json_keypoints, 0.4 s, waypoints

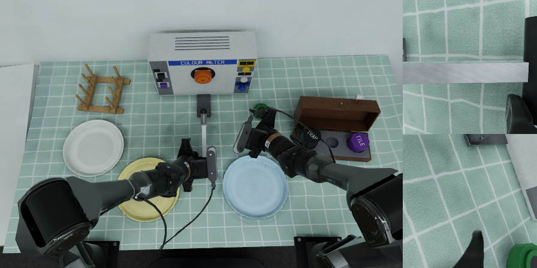R 357 -126 82, 72 35 -60, 70 -33 63, 65. L 263 32 33, 48 -23 -85, -87 -1 -49, 18. Camera 3 -5 858, 38 2 -92, 0 -100 -2
{"right": {"points": [270.7, -168.0, 154.5, 327.1, -111.7, 55.2, 386.3, -140.2, 109.1]}, "left": {"points": [205.6, 59.2, 135.2, 246.7, 31.9, 24.2, 279.6, 32.1, 42.8]}}

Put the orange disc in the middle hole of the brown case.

{"right": {"points": [311.2, -142.8, 146.8, 383.6, -74.6, 67.2, 421.9, -79.8, 143.6]}, "left": {"points": [205.0, 59.0, 133.8, 252.5, 31.0, 26.8, 270.1, 31.2, 36.4]}}
